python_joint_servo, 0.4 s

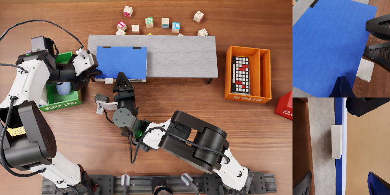R joints 63 126 55 62 53 -82, 345 117 119, 98 15 -10, 10 -1 99, 64. L joints 13 104 71 -51 52 81, 364 197 137, 25 -76 -60, -95 -31 1, 0. Camera 24 27 902, 31 1 -95, -2 -100 -2
right.servo_j([1.091, 2.201, 0.956, 1.088, 0.927, -1.434])
right.gripper.move(0.064)
left.servo_j([0.220, 1.820, 1.247, -0.894, 0.905, 1.412])
left.gripper.move(0.000)

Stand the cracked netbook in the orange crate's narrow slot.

right.servo_j([1.073, 2.250, 0.999, 1.079, 0.892, -1.448])
left.servo_j([0.351, 1.850, 1.435, -1.129, 0.915, 1.638])
